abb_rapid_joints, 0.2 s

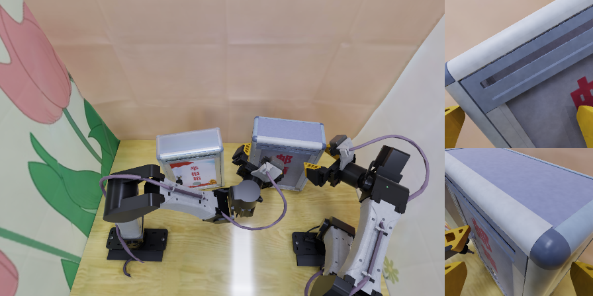R joints -29 38 42 -56 -62 -47, 198 -253 245, 68 63 -36, 67 -74 -3, 82. L joints -81 103 52 50 -62 26, 214 -95 227, 94 -33 0, -29 -84 -45, 94. Camera -163 1 873, 53 3 -85, 3 -100 -2
T_ROB_R: MoveAbsJ [-29.1,37.7,41.9,-56.4,-61.9,-47.1], vmax, fine, tool0;
T_ROB_R: g_MoveTo 82.2;
T_ROB_L: MoveAbsJ [-80.8,103.1,52.4,49.5,-61.8,25.8], vmax, fine, tool0;
T_ROB_L: g_MoveTo 94.0;

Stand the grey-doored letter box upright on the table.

T_ROB_R: MoveAbsJ [-30.2,37.2,41.8,-62.3,-70.9,-52.7], vmax, fine, tool0;
T_ROB_R: g_MoveTo 81.3;
T_ROB_L: MoveAbsJ [-83.4,104.5,52.0,50.3,-55.8,27.2], vmax, fine, tool0;
